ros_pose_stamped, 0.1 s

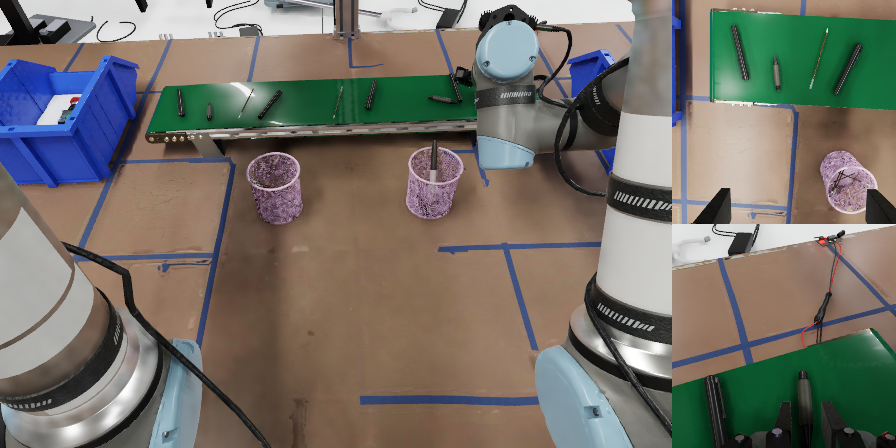R 640 -276 90, 71 -24 -66, -32 -95 0, 23. L 520 250 316, 0 0 -100, 6 -100 0, 89. Camera -123 23 614, 63 1 -78, -1 -100 -3
right_pose: {position: {x: 0.6398, y: -0.2758, z: 0.0898}, orientation: {x: 0.899, y: -0.147, z: 0.406, w: 0.067}}
right_gripper: {position: 0.0228}
left_pose: {position: {x: 0.5203, y: 0.2503, z: 0.3162}, orientation: {x: -1.000, y: -0.029, z: -0.001, w: 0.001}}
left_gripper: {position: 0.0886}

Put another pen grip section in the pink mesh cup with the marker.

right_pose: {position: {x: 0.6430, y: -0.2765, z: 0.0834}, orientation: {x: 0.899, y: -0.146, z: 0.406, w: 0.067}}
right_gripper: {position: 0.0202}
